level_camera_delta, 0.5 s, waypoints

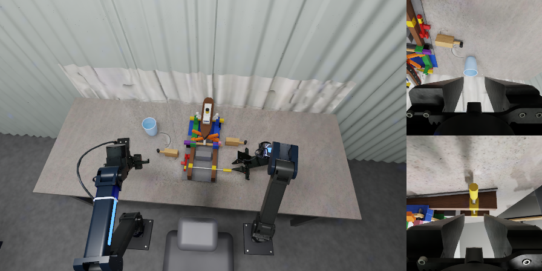R 161 1085 400, -80 60 2, -10 -9 -99, 31. L -301 861 348, -6 82 57, -100 -1 -9, 35. Camera 1173, 0 88 47, 100 0 0

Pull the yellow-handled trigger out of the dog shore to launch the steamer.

R514479490499499499501 L500500500500500500501
